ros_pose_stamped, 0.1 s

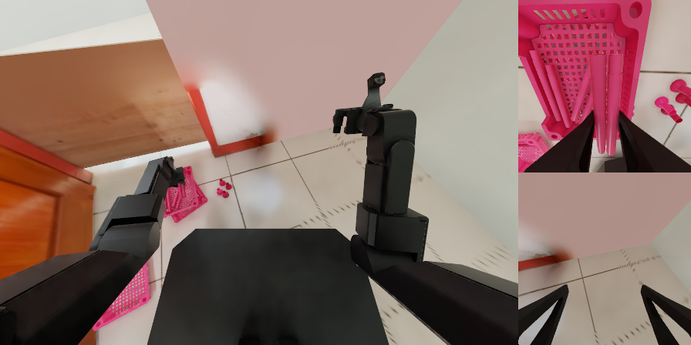R 607 -273 456, 83 -9 -55, -2 -99 14, 99. L 531 413 115, 0 0 -100, 36 -93 0, 30. Base. Camera 220 25 770, 50 0 -87, 0 -100 0
right_pose: {position: {x: 0.6072, y: -0.2735, z: 0.4564}, orientation: {x: 0.880, y: 0.025, z: 0.471, w: 0.064}}
right_gripper: {position: 0.0994}
left_pose: {position: {x: 0.5308, y: 0.4126, z: 0.1148}, orientation: {x: 0.983, y: 0.182, z: -0.001, w: 0.001}}
left_gripper: {position: 0.0305}
base: {forward: 0.0000, left: 0.0000, turn_left: 0.000}

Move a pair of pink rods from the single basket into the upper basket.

right_pose: {position: {x: 0.6072, y: -0.2735, z: 0.4565}, orientation: {x: 0.880, y: 0.024, z: 0.471, w: 0.065}}
left_pose: {position: {x: 0.5299, y: 0.4163, z: 0.1139}, orientation: {x: 0.983, y: 0.185, z: 0.000, w: 0.000}}
left_gripper: {position: 0.0240}
